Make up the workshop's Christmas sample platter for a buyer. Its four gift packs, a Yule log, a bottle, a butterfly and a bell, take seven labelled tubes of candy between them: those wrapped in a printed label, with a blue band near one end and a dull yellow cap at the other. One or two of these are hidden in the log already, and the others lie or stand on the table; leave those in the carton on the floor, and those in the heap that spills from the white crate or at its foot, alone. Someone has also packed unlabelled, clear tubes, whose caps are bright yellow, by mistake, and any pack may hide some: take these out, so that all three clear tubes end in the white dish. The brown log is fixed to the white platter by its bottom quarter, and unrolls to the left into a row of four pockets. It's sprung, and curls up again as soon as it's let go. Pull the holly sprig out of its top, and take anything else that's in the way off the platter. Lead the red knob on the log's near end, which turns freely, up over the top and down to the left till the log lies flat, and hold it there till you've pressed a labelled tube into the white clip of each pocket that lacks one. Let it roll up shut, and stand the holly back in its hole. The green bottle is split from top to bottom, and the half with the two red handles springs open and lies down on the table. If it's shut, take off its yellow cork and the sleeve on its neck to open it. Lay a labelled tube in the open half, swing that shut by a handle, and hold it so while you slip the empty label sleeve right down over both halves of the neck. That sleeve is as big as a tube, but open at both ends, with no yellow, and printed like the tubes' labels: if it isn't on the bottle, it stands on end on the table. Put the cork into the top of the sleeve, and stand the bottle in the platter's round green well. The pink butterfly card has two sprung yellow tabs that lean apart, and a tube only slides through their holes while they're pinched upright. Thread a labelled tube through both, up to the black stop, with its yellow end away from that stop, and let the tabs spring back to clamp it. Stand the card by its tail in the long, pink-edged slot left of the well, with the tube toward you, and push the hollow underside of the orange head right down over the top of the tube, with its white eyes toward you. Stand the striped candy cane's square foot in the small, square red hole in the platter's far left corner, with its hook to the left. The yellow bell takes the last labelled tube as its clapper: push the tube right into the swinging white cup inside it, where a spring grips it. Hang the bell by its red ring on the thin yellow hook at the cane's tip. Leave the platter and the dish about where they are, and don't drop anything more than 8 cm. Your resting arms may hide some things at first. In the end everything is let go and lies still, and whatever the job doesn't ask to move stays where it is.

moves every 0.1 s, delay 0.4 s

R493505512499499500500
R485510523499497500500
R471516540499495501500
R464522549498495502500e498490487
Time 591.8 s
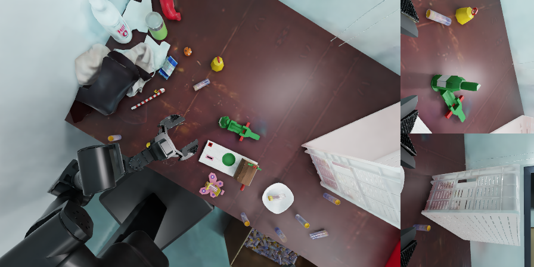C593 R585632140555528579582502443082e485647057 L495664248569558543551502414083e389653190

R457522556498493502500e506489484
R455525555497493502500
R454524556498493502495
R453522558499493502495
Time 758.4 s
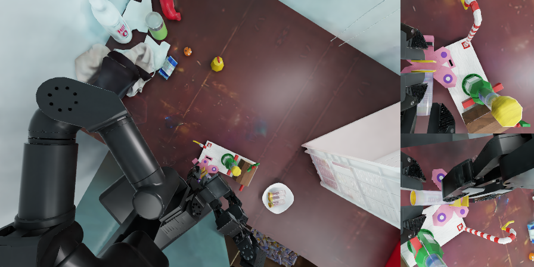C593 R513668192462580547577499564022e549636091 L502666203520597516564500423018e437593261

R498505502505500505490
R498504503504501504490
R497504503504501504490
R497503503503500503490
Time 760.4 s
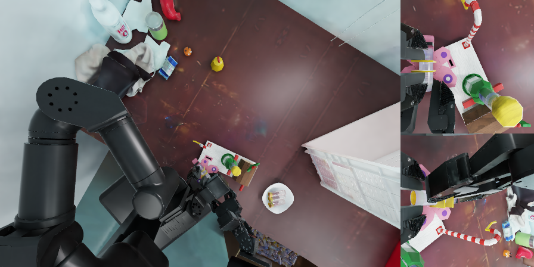C593 R507671199451564559577499564022e540642081 L502666203520597516564500423018e437593261

hold
hold
L500499500500500500540
L500499500500500500540
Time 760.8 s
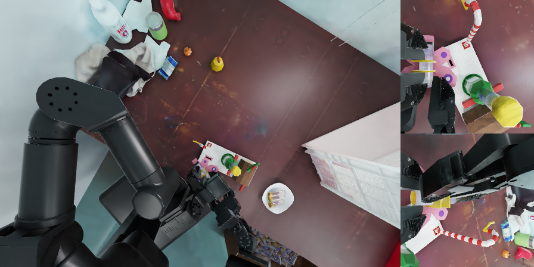C593 R506671200451564559576499564022e540643083 L502666203520597516564500423018e437593261

L500500500500500500532
L500500501500500500514
hold
hold
hold
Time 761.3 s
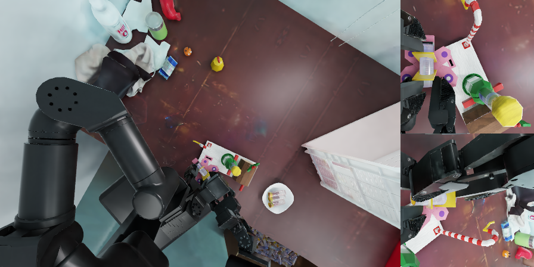C593 R506672200451564559577499564022e540643083 L502665203520597516564500423049e437593261

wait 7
L499486501
L497473502
L495469507
L492473511e480471504
L495484509e487477502
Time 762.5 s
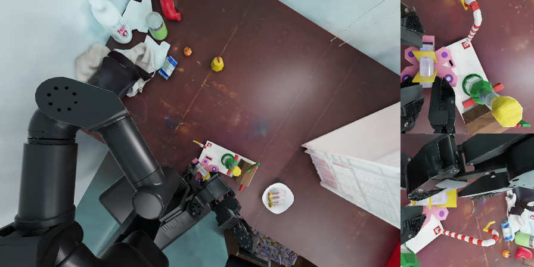C593 R506672200451564559577499564022e540643083 L502665203520597516564500423057e437592261

L499494505
hold
hold
hold
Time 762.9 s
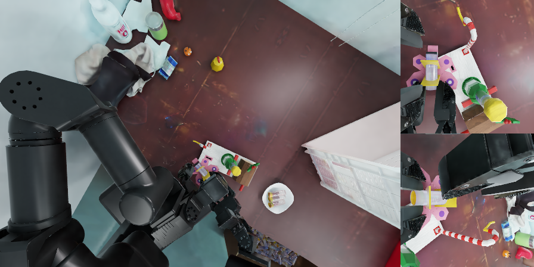C593 R506672200451564559577499564022e540643083 L500655205520597515564499423057e432585262

hold
L494502508500504499500
L489503516501508497500
R500500501501494493490 L480505531503511496500
R500500502502488486490 L474507538503513495500e426500494
R500499503503480478490 L470509545503512495500
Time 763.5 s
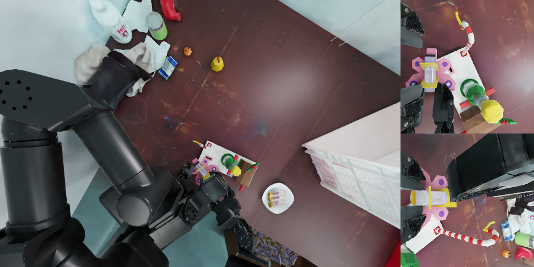C593 R506672200451564559577499564022e540643083 L499654207521597516563499422057e429583262

R500499504503475472490 L469509547503513495500
R501498506503473469490 L471508547503512495500
R500499506503473468490 L472507546503512495500
R500498506503473468490 L480504534503509496500
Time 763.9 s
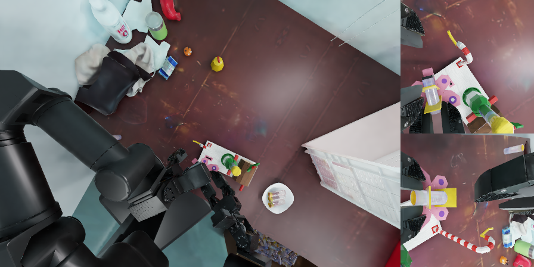C593 R506671201454569555567487573022e545639086 L491656218530594514547498412057e406583260

R499498505503473469490 L488501524503505497500
R501498506503473469490 L496500510502503498500
R502499506502473468490 L499499506
R502498507502473468490 L500499502
